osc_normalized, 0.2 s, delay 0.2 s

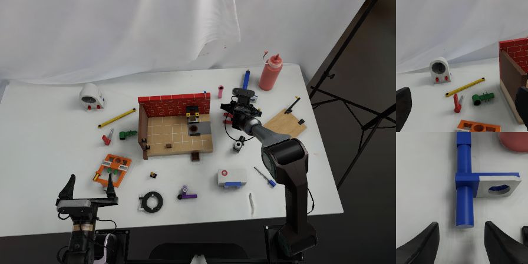R 531 -201 44, 67 -17 -73, -26 -97 -1, 44. L 183 311 221, 99 5 -12, 3 -99 -15, 100. Camera -7 -10 940, 42 0 -91, -3 -100 -1

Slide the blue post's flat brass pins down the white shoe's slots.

[0.000, 0.000, 0.000, 0.000, 0.000, 0.000, 0.13, 0.000, 0.000, 0.000, 0.000, 0.000, 0.000, -1.00]
